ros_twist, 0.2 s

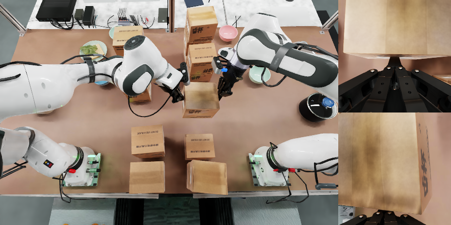R 243 -199 319, -43 28 -86, 90 2 -44, 0. L 242 -31 324, -9 -43 -90, -99 -4 12, 1. Camera -96 15 1025, 36 1 -93, 0 -100 -1

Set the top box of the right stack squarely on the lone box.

right_twist: {linear: {x: -0.120, y: -0.015, z: -0.044}, angular: {x: -0.01, y: 0.01, z: 0.03}}
right_gripper: {position: 0.000}
left_twist: {linear: {x: -0.119, y: -0.007, z: -0.049}, angular: {x: -0.02, y: 0.01, z: 0.04}}
left_gripper: {position: 0.000}
